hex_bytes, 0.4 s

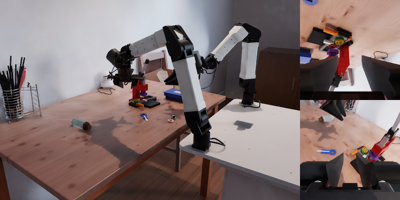R 90 350 1282, -91 40 -9, -18 -19 97, 26. L -110 356 1214, 0 74 67, -100 -5 6, 38. Camera 502, 0 33 94, 100 -1 0

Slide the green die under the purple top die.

78884891262D654A7CB567FD8037FD8008008008FB
